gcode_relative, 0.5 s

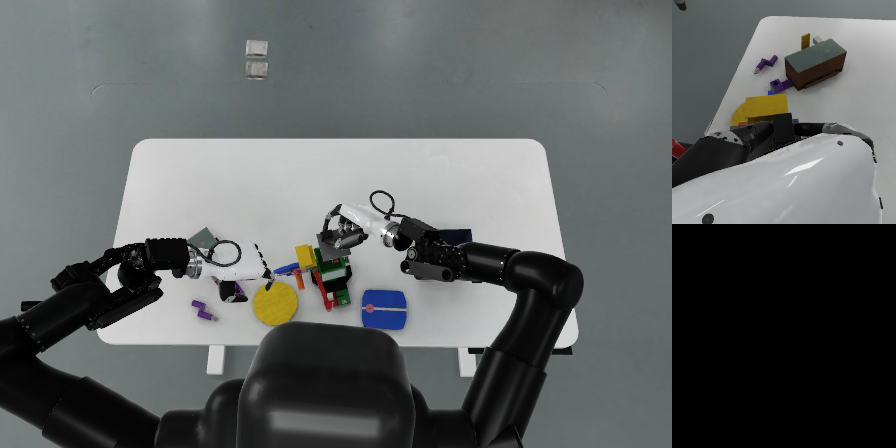R 421 -6 217, -16 84 -51, 99 15 -6, 15, tips -20 119 200, -20 161 220, -32 110 174, -53 115 167, -72 125 156. L 280 134 263, -45 -22 -86, 46 -89 -2, 39, tips 30 110 190, 32 184 200, 39 126 149, 60 131 142, 82 135 135. Camera 15 -40 1221, 40 1 -92, -2 -100 -2

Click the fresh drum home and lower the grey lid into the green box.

T1 G91 G1 X-2.1 Y5.9 Z-7.0 A0.0 B0.0 C0.0 S0.0
T2 G91 G1 X0.0 Y0.0 Z0.0 A0.0 B0.0 C0.0 S43.5
